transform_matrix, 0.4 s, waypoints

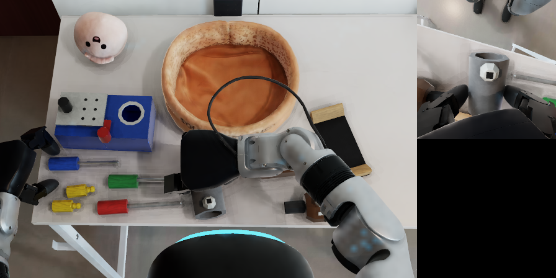R 284 42 32, 4 4 -100, -29 96 2, 47, tips -17 57 128, -18 113 126, -50 44 58. L 312 292 16, 28 -41 -87, 95 -3 32, 37, tips 10 62 124, 13 107 131, 46 41 54. Camera 1 3 849, 40 4 -92, 3 -100 -3
right matrix: -0.957 -0.287 0.045 0.284 -0.285 0.958 0.037 0.042 -0.053 0.023 -0.998 0.032; gripper: 0.047; thumb: -0.017 0.057 0.128; index: -0.018 0.113 0.126; middle: -0.050 0.044 0.058
left matrix: 0.154 0.948 0.280 0.312 0.910 -0.026 -0.413 0.292 -0.384 0.318 -0.867 0.016; gripper: 0.037; thumb: 0.010 0.062 0.124; index: 0.013 0.107 0.131; middle: 0.046 0.041 0.054

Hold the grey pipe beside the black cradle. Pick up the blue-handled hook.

right matrix: -0.955 -0.292 0.042 0.281 -0.292 0.956 0.014 0.038 -0.044 0.001 -0.999 0.050; gripper: 0.000
left matrix: 0.146 0.958 0.248 0.311 0.904 -0.027 -0.427 0.291 -0.402 0.287 -0.870 0.014; gripper: 0.008; thumb: 0.008 0.071 0.122; index: 0.010 0.098 0.129
